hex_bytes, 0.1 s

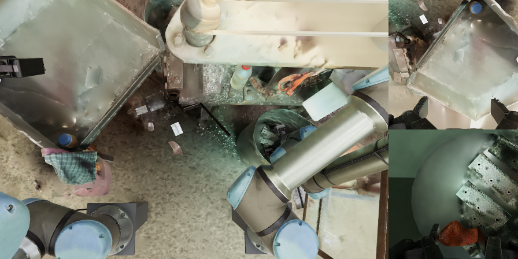R 378 1188 130, -19 98 -7, 95 21 24, 56. L -323 446 212, -1 87 49, -100 0 -1, 88. Camera 1351, 2 98 19, 100 -2 0

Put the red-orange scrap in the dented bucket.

8017FD7FB8008008007AD800800800800800800000
